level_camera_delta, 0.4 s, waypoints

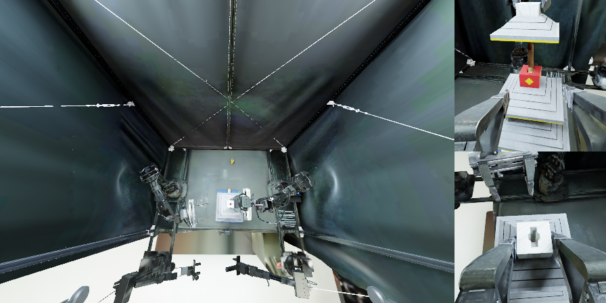R 35 774 43, -87 50 2, 3 1 100, 36. L -104 852 15, 98 4 18, 18 -4 -98, 60. Camera 1234, 1 90 43, 100 -1 0

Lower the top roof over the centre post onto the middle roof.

R497514498501500499486 L500500500500500500501
